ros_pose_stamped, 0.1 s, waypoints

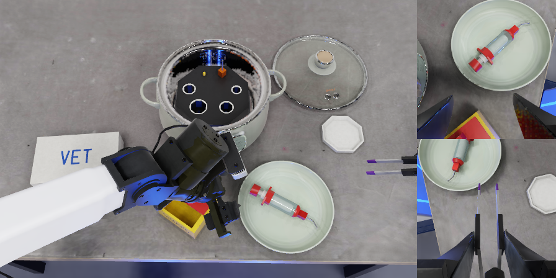R 262 -337 190, 9 45 -89, 97 -24 -2, 28. L 223 -18 141, 24 -50 -83, -93 -35 -5, 59. Camera -1 5 754, 47 2 -88, 4 -100 0
right_pose: {position: {x: 0.2623, y: -0.3366, z: 0.1901}, orientation: {x: -0.766, y: -0.598, z: -0.177, w: 0.154}}
right_gripper: {position: 0.0281}
left_pose: {position: {x: 0.2235, y: -0.0177, z: 0.1406}, orientation: {x: 0.783, y: -0.551, z: 0.251, w: 0.143}}
left_gripper: {position: 0.0590}

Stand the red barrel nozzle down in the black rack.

right_pose: {position: {x: 0.2554, y: -0.3367, z: 0.1878}, orientation: {x: -0.752, y: -0.614, z: -0.174, w: 0.162}}
right_gripper: {position: 0.0280}
left_pose: {position: {x: 0.2377, y: -0.0570, z: 0.1224}, orientation: {x: 0.682, y: -0.675, z: 0.224, w: 0.170}}
left_gripper: {position: 0.0603}
